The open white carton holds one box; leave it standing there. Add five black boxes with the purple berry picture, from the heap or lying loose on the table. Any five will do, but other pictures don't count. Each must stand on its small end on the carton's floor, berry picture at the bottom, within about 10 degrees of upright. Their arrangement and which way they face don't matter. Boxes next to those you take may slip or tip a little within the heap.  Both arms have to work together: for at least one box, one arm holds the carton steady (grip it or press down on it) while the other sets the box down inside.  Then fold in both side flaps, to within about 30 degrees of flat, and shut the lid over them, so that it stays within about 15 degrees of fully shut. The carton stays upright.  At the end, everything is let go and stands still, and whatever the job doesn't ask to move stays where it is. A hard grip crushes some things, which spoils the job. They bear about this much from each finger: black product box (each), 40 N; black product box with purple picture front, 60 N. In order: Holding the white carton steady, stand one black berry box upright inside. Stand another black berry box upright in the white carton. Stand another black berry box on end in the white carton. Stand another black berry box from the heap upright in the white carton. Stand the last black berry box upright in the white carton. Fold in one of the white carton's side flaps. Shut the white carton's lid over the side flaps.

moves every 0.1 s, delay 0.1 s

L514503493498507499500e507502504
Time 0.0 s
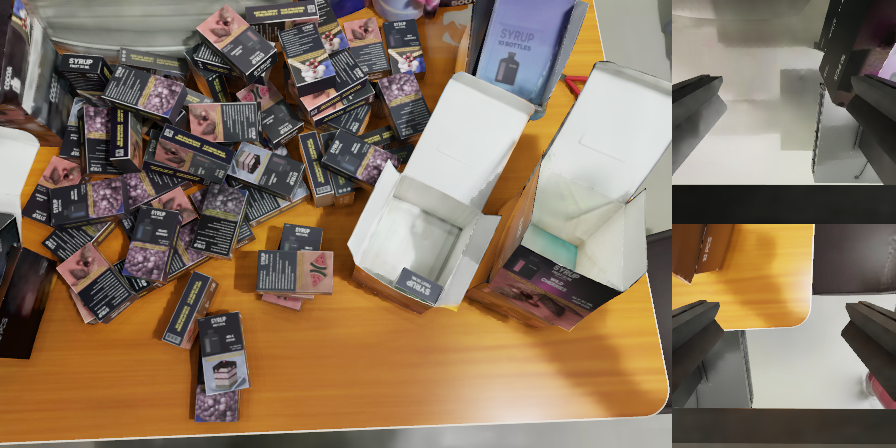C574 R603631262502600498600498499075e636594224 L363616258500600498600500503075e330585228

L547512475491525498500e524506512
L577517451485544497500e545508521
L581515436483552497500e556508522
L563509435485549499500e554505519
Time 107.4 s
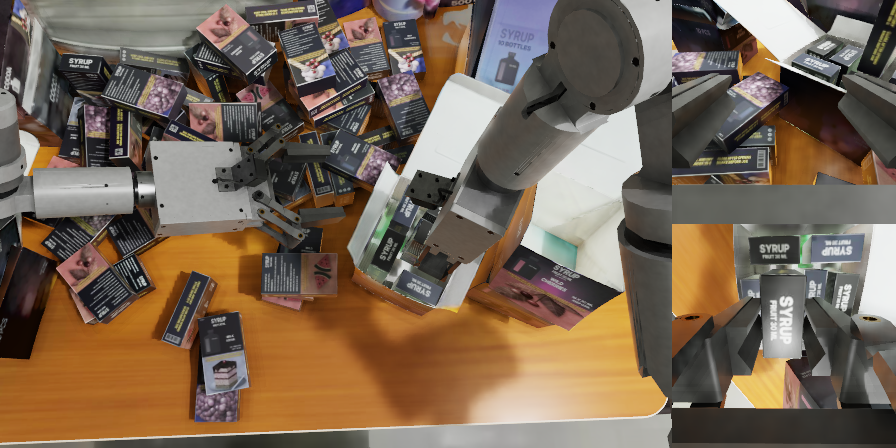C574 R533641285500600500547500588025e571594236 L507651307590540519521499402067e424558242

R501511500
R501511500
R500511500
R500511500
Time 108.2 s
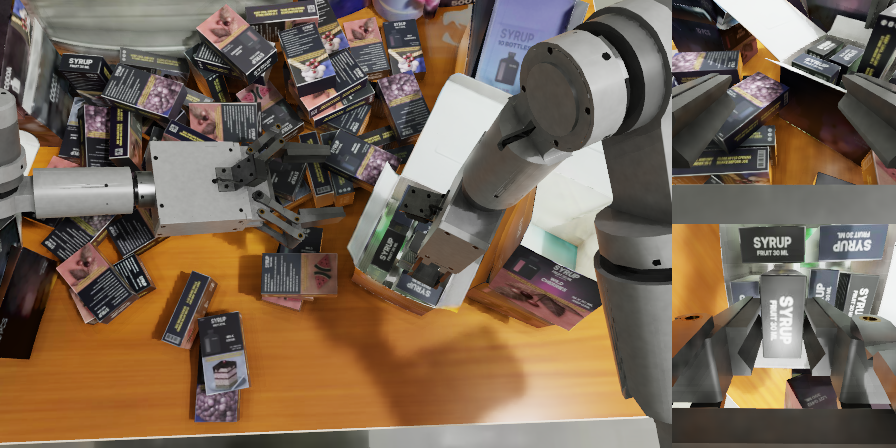C574 R533650285500600500547500588025e571599232 L507651307590540519521499402067e424558242

R500511500
R500511500
R500511500
R500511500
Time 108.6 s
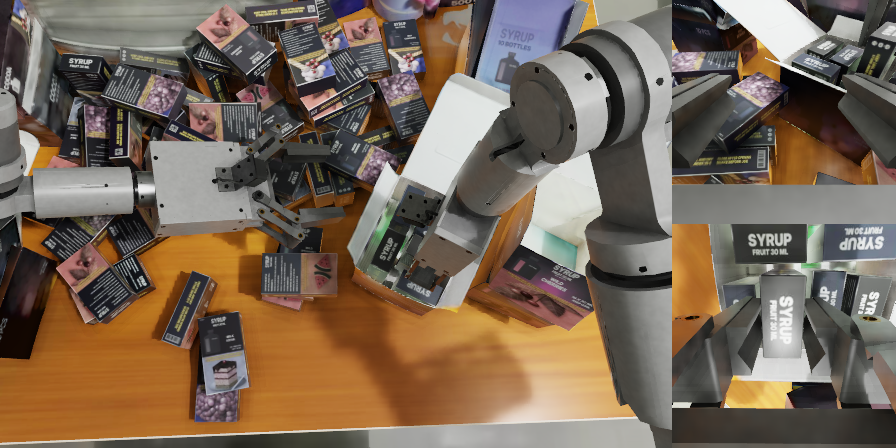C574 R533655285500600500547500588025e571600231 L507651307590540519521499402067e424558242

R500509500
R500507499
R501504499500501499514
hold
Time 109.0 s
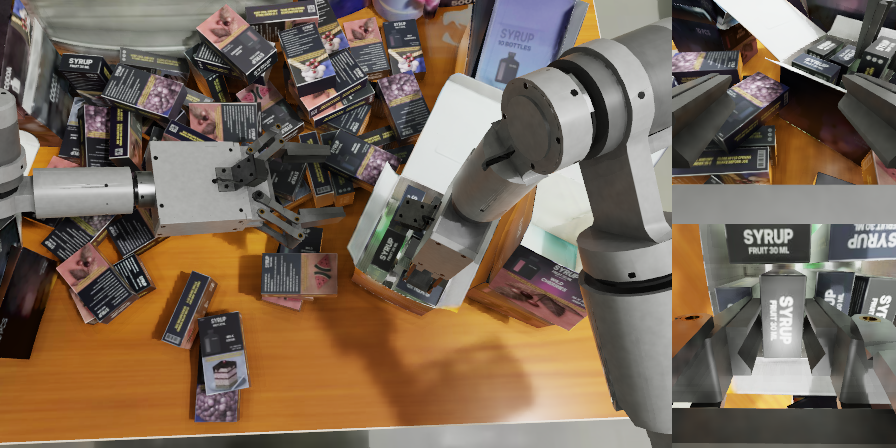C574 R533658285500600500547500588026e572601229 L507651307590540519521499402067e424558242

hold
R500500500500500500491
R500500500500500500489
R499500500500500500492
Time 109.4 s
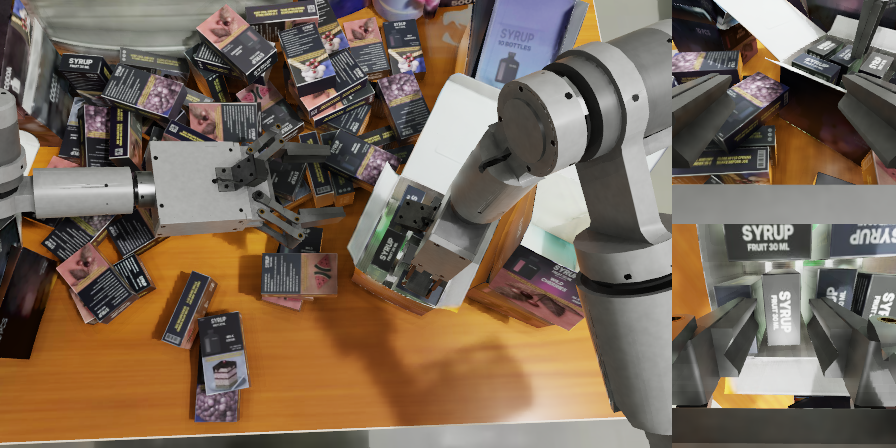C574 R533658285501600500547500588030e571601229 L507651307590540519521499402067e424558242

hold
hold
hold
R500500501500500500509
R501500500500500500509
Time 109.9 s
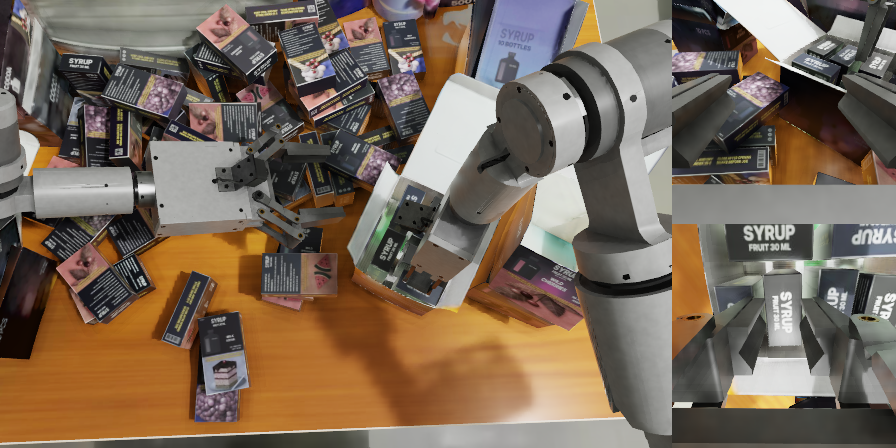C574 R533659285501600499547500588025e571601229 L507651307590540519521499402067e424558242

R500500500500500500507
hold
hold
hold
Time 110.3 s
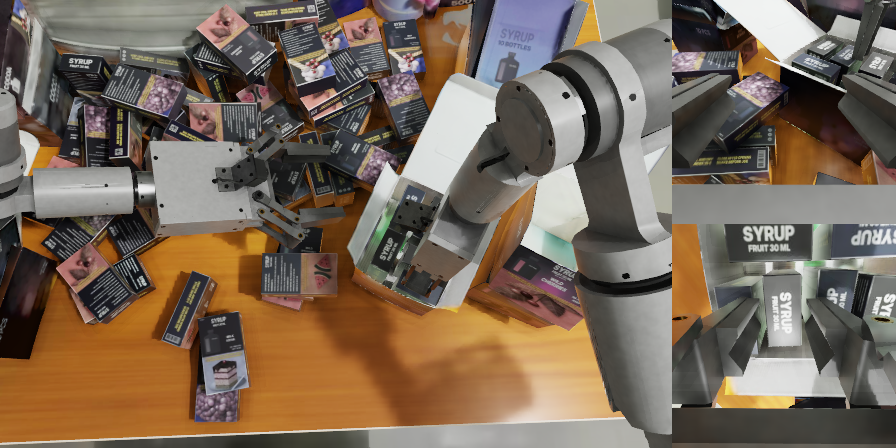C574 R533659285501600499547500588031e571601229 L507651307590540519521499402067e424558242

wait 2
R500494500
R500490500
R500489500500500500507
R500488500500500500507
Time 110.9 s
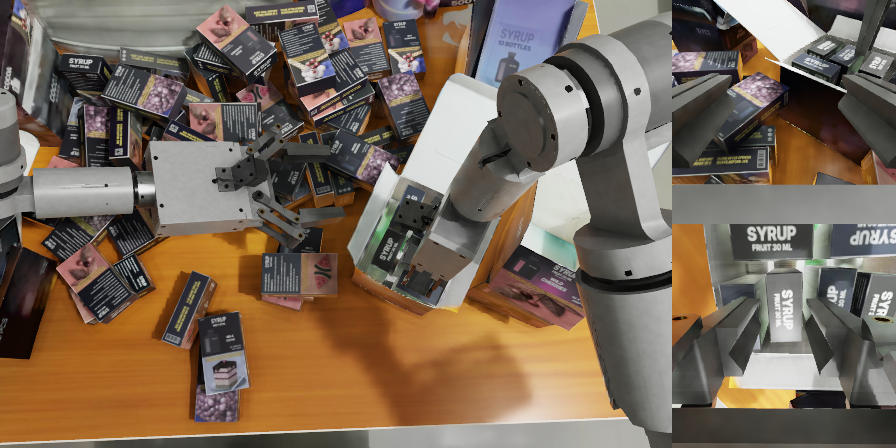C574 R533657284501600499547500588032e571601230 L507651307590540519521499402067e424558242

R500488500500500500511
R500488500500500500508
R500488500500500500511
R500489500500500500507
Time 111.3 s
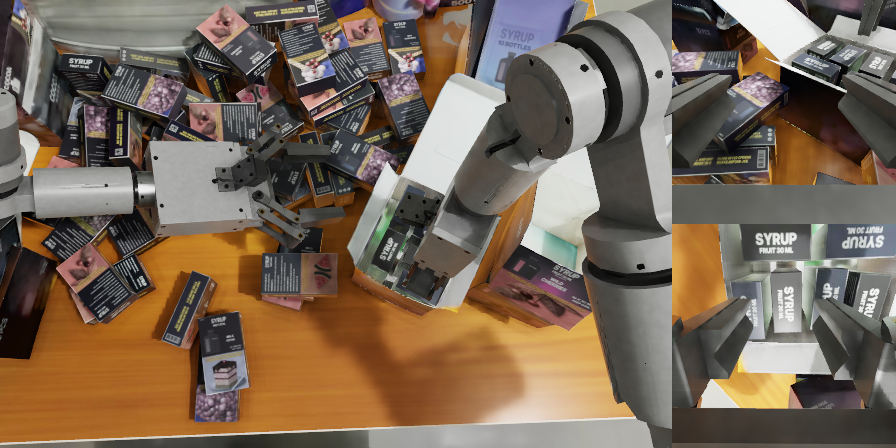C574 R533651284501600499547500588043e570599232 L507651307590540519521499402067e424558242

R500488501500500500506
R500488501
R500493500
hold
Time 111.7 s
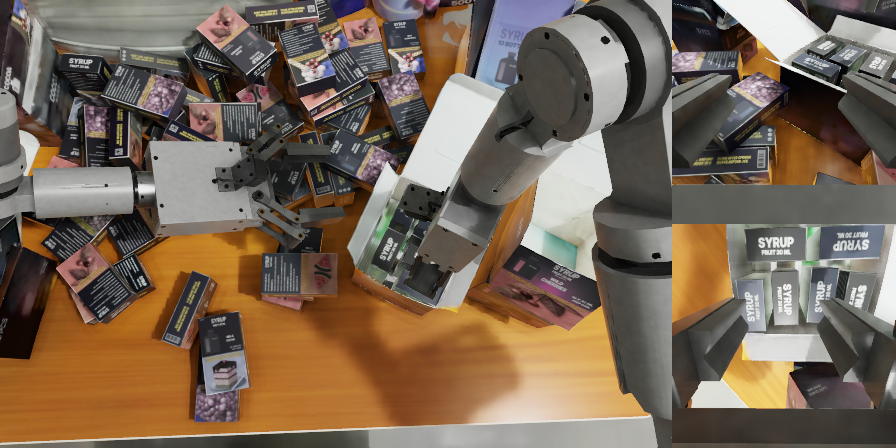C574 R533647284501600499547500588048e570597233 L507651307590540519521499402067e424558242

hold
hold
R502501495501500502500 L500500500500500500494
R504502491501500503500 L500500500500500500494
R505503489501500502500 L500500500500500500488
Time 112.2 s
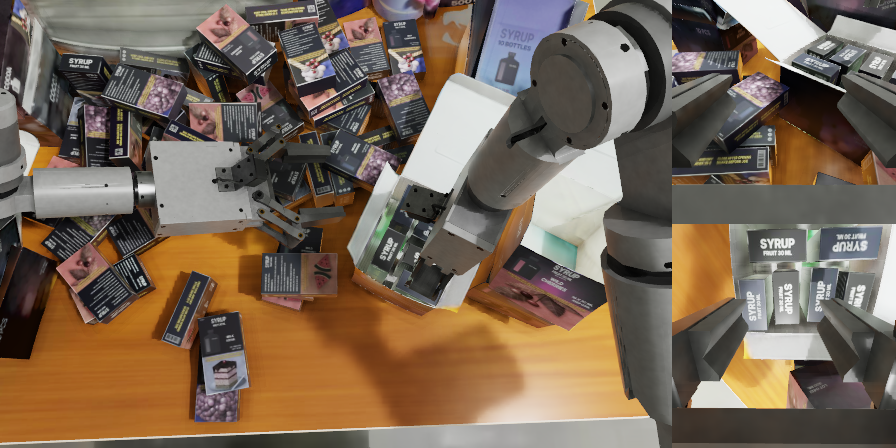C574 R533646283499600500547500588048e570598232 L507651307590540519521499402064e424558242

R505502490501500502500 L500500500500500500488
R505502490501500503500 L502504499500500500488
R505503490501500503500 L503508499500500500488e492505502
R505503489501500503500 L503510499500500500488e491507502
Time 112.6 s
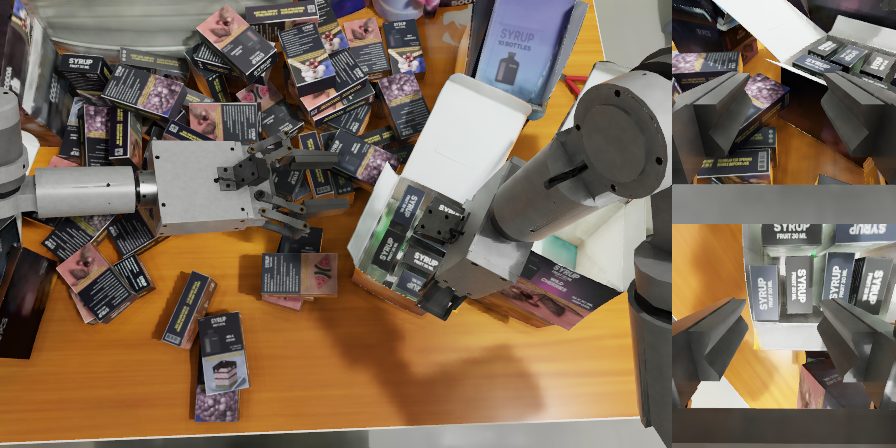C574 R535647279495600502547500588048e574603228 L508652307590540519521499402045e423559242

R504502489502500502500 L504509498500500500488
R504502489502500502500 L503510499500500500488
R505503489501500503500 L504510499500500500488
R505503490 L504510499500500500488
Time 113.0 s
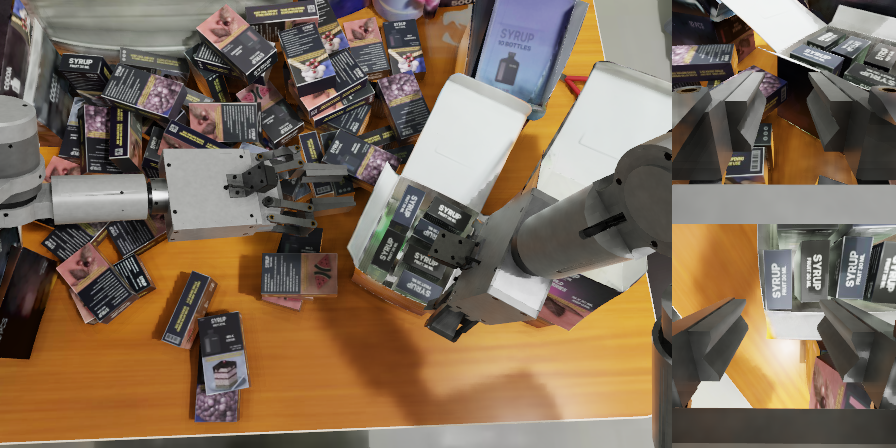C574 R537648274491600505547500588048e577607223 L509656307590540519521499402025e421563242

R505502490501500502500 L504510498500500500488
R505502489501500503500 L503510498500500500490
R505502489501500503500 L503509499500500500493
R504502490501500503500 L506507497500500500495
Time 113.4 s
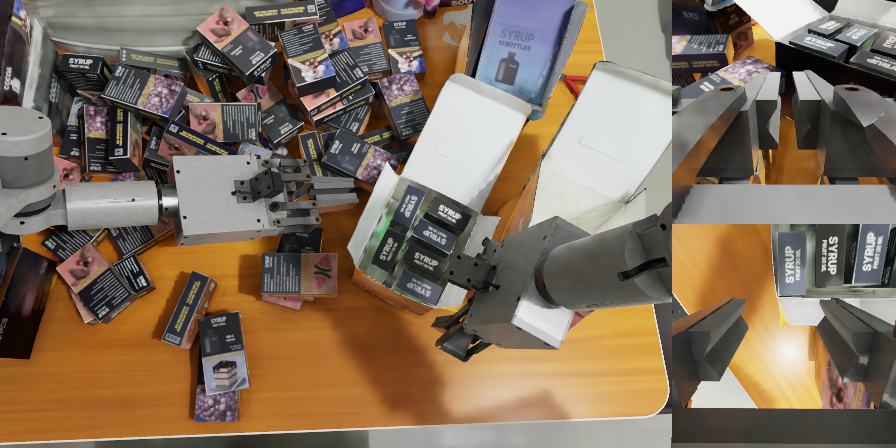C574 R539649270488599506547500588048e580611218 L511660307590540519521499402006e420569240

R505503490501500503500 L508505496
R505503489502500502500 L509501496e498501500
R505502489502500502500 L508499496e499496502
R504502490501499503500 L507496497
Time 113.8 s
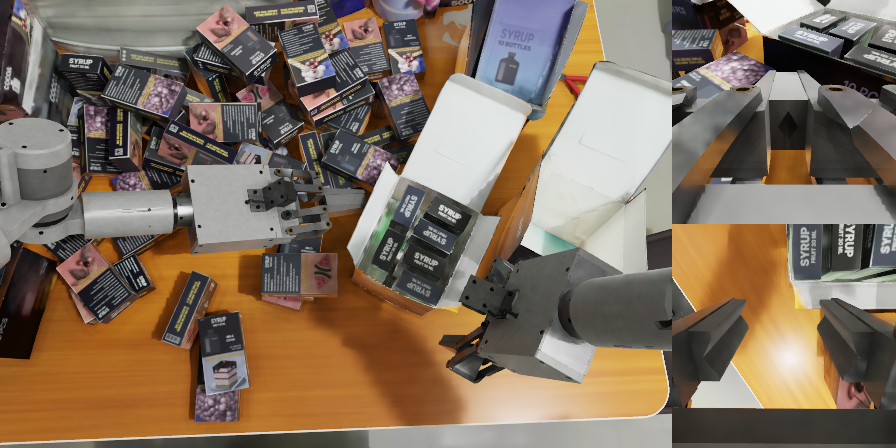C574 R541650265484598509547500588048e583615213 L514661305590540519521499402000e420570239

R505503490501500503500 L505493497
R505505490 L506491497
R504506491501500502500 L507491498
R503508496 L507493497
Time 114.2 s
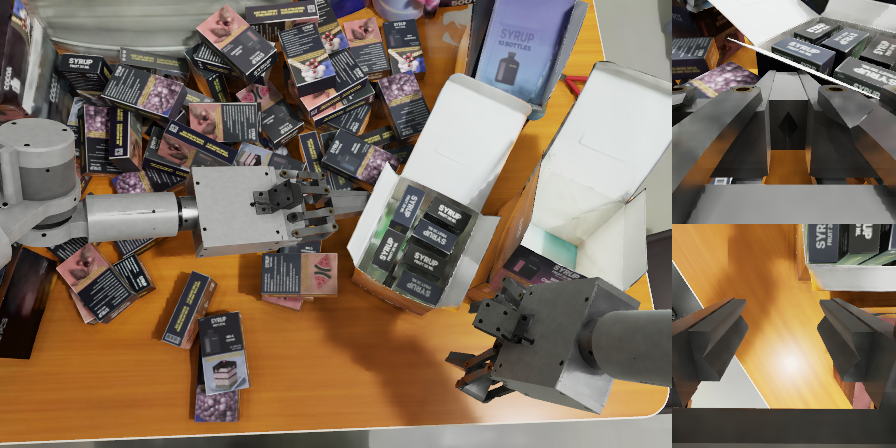C574 R542651261480598510547500588048e586617207 L516659304589541519521499402000e422566240

R503511498 L507493497
R501512500 L507493497e500491503
R500512502 L507492497e499490504
R501511502e508502496 L506492497
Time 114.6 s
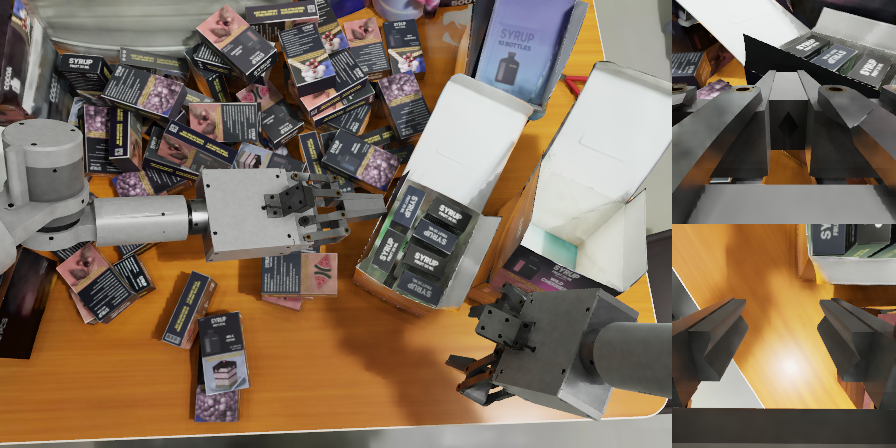C574 R543655261479597511547500588048e589619203 L520656301590540519521499402000e424562241

R501511502e508502497 L506491498500501500500
R497505503 L507493497
R492499504 L507496496
R491497505 L507500497
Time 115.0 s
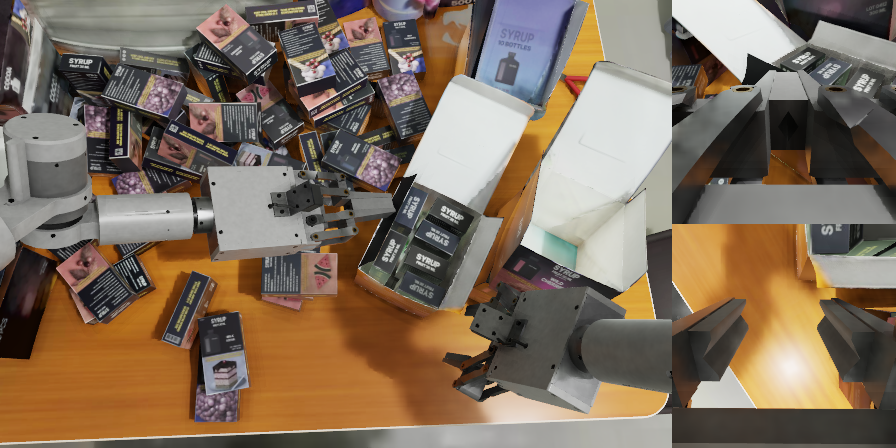C574 R542658262479597511547500588048e590619202 L522653301590540518520499402000e425559241

R491496504499500499500 L507504497e497504500
R491495504499500498500 L506508496e495507500
R492494504499500497500 L504509497
R492495504498500496500 L499504500
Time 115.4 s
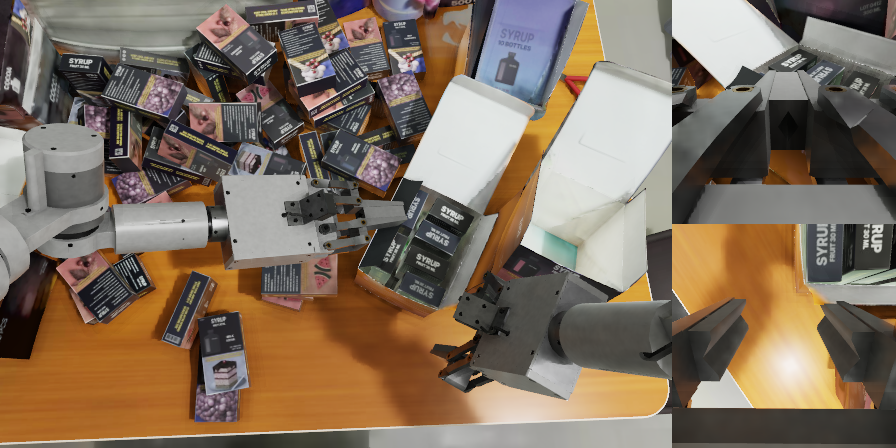C574 R539657264481598510547500588048e586618207 L525655299590540518520499402000e424560241

R491495504498499496500 L495498502
R490497504498499495500 L494495503
R491500505498500495500 L494495504
R491502505497500494500 L494495504
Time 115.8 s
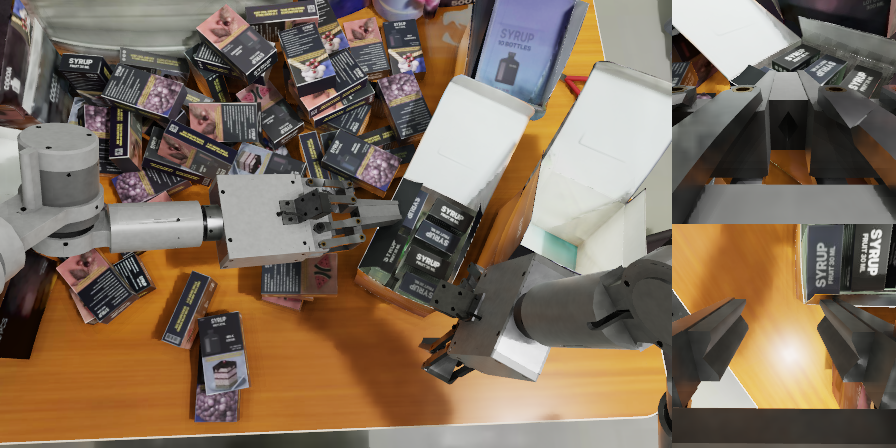C574 R535655266488599507547500588048e580614213 L523655299590540518520499402000e423560241

R492504504497500493500 L494495503e491492507
R493505504497500493500 L494494504500500500509e490491508
R493506504496500493500 L492494505500499500509
R496499501498500496508 L492494504500500500514
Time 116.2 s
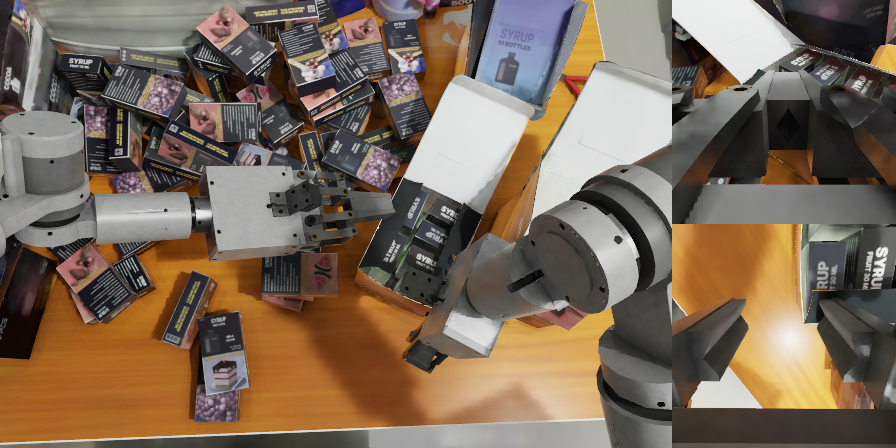C574 R532658268498600501547500588048e574610218 L521653301590540518520499402003e421557244

R497491498500500499508 L492493504500500500509
R498489497500500500512 L492493505500500500513
R498488498500500500508 L492494505500500500509
R499489497500500500512 L492494504500500500514
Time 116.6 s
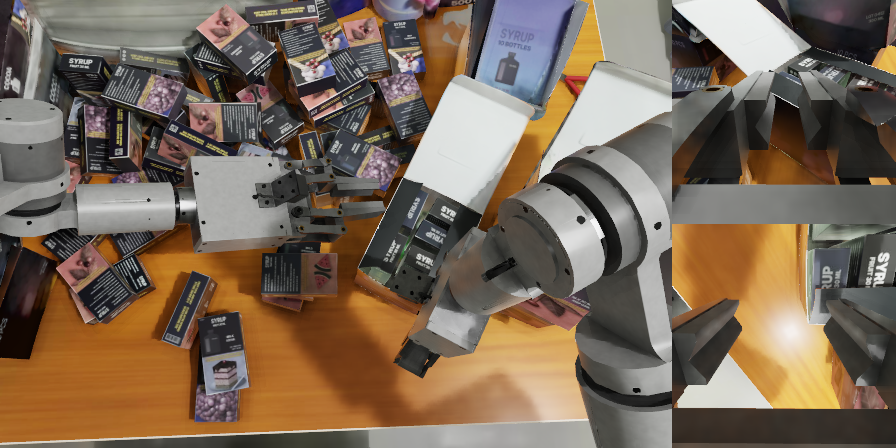C574 R531655267501600499547500588058e571608220 L517650303590540518520499402018e419554246

R498489497500500500509 L492493504500500500510
R498489497500500500512 L492493505500500500514
R498489498500500500508 L492494505500500500509
R498489497500500500506 L492494504501500500513e491492506
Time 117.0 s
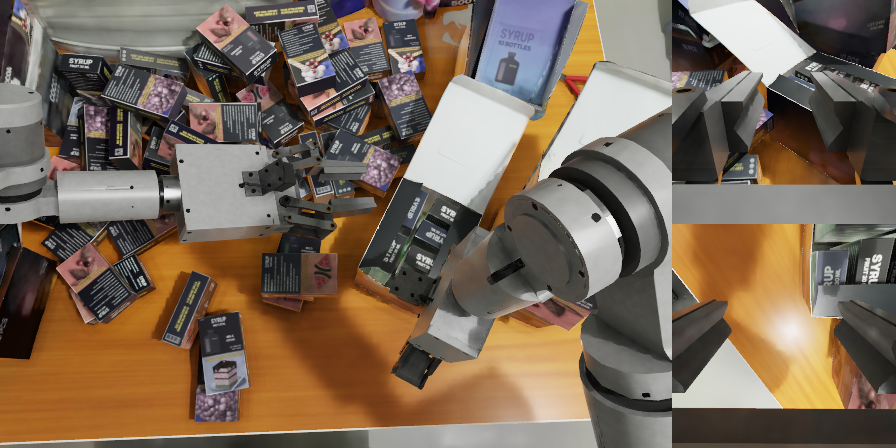C574 R531650265501600499547500588069e570607222 L514647305590540518520499402033e417551247

R498489497 L492494504501500500509e491492506
R499492499 L492493505500500500514
R500494500 L492493505500500500509
R500495500 L493494504500500500513
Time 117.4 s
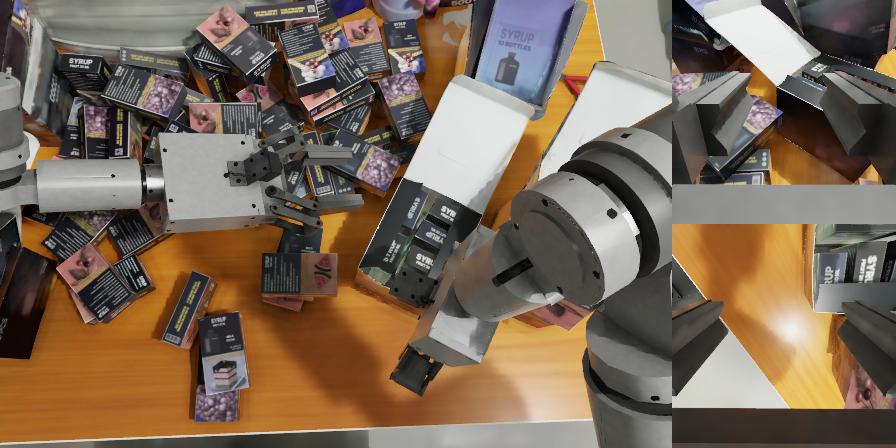C574 R530646265501600499547500588072e569605223 L511645306590540518520499402048e415548249

R500495500 L493494504500500500509
R500497500 L495496502500500500507
R500498500 L496496502500500500510
R500497500 L495496503500500500509
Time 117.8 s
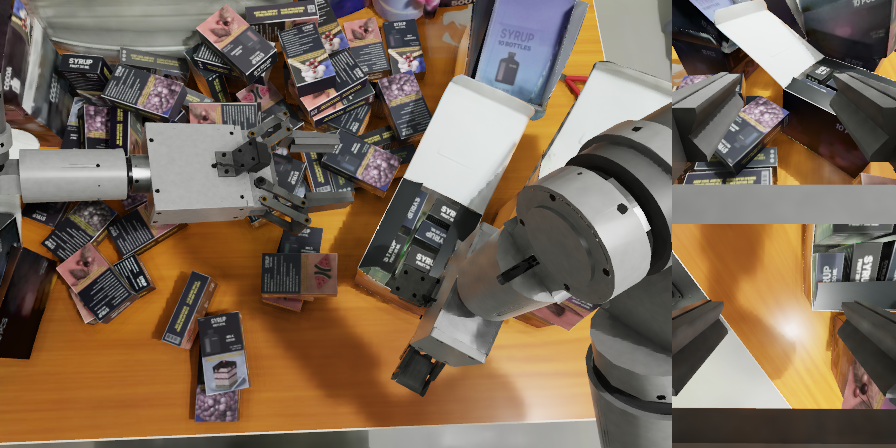C574 R530645265501600499547500588072e568605224 L508642308590540518520499402059e413546250

R500497500 L495496503500500500506
R500497500e505499504 L495497502
R500497500e505499504 L495496503
R501498500 L496497503
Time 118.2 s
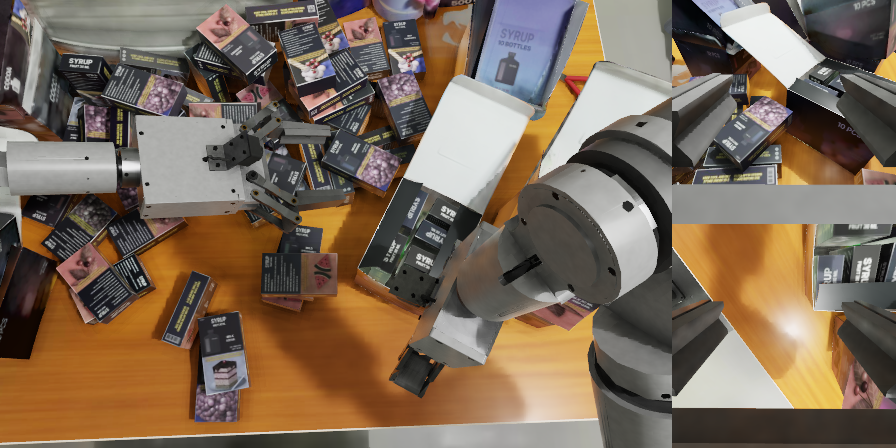C574 R530643264500600499547500588072e568604225 L506641309590540518520499402065e412545251

R500498500 L497497502
R500498500 L497497501
R500498500 L497498501
L497498502
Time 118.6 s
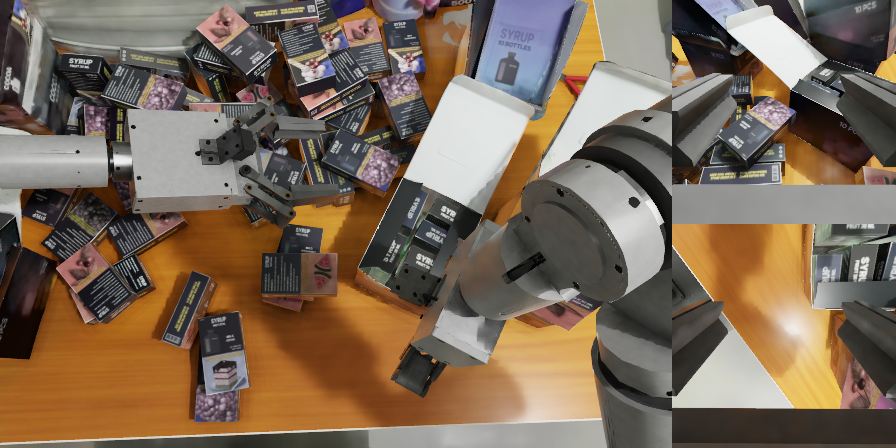C574 R530642264501600499547500588072e569604226 L505640310590540518520499402065e411543252

R500499500 L497498501
R500498500 L498498501
L498499501
L498499501
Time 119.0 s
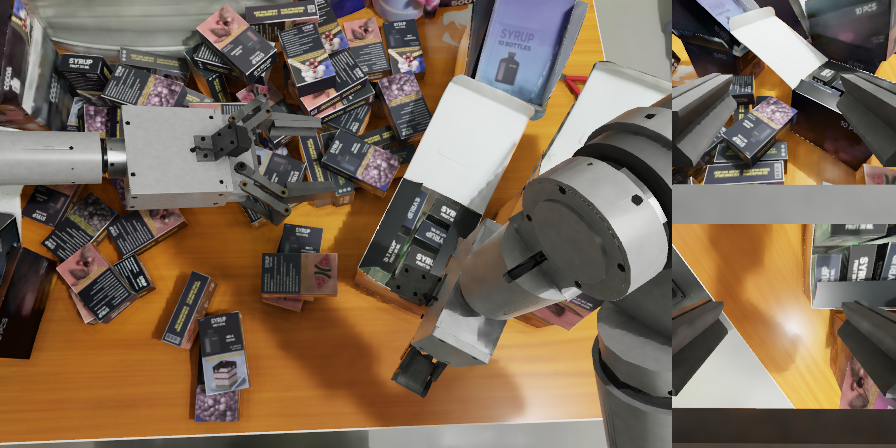C574 R530642264501600499547500588072e568603226 L504639310590540518520499402065e411543252

L498499501
R500499500 L498499501
L498498501
R500499500e505499503 L498498501
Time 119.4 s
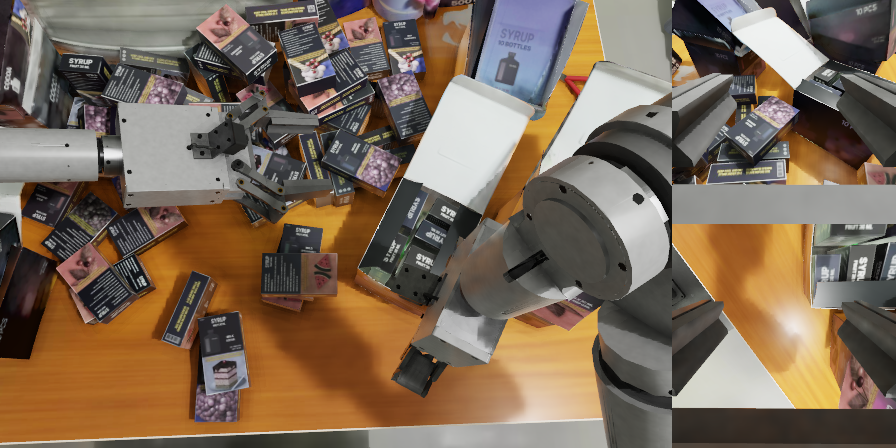C574 R530642264501600499547500588072e569603226 L503638311590540518520499402065e410542252

R500499500e505499504 L498499501
R501499500 L499499501
R500499500 L499498501
R500499500 L498498501
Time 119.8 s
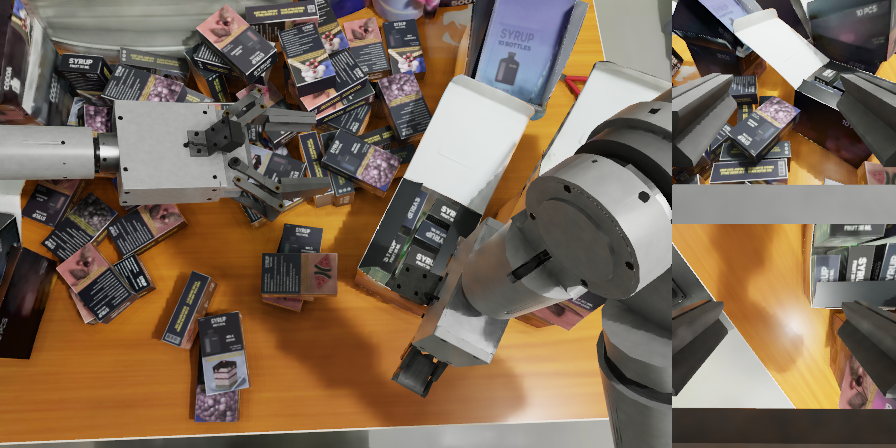C574 R530641264500600499547500588072e569603227 L502638311590540518520499402065e410542252

R500499500 L498499501
hold
hold
hold
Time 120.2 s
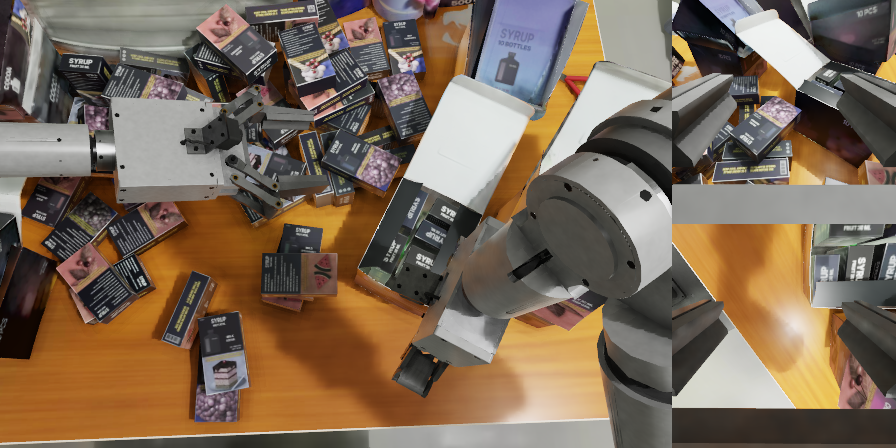C574 R530641264501600499547500588072e569602228 L502638311590540518520499402065e410541253

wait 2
R499499506501501502500e501499501
R498497524501505505500e501495505
R499495546501510508500e499490511
R502494564502514510500e500485515
R507493576503517513500e501482518
